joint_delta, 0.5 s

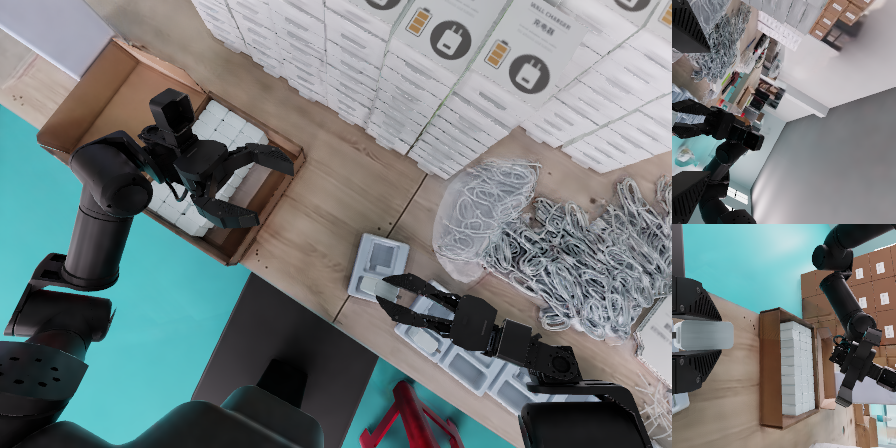R joints 21 -57 -6 -135 -36 26 65, 272 -95 163, -8 89 -44, 99 3 -13, 28. L joints 5 31 14 -119 55 49 -71, 342 124 265, 8 -98 15, -87 1 50, 108. Camera 294 19 707, 9 4 -99, 42 -91 0

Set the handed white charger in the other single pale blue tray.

R366396664420655593474473 L500500500500500500500499
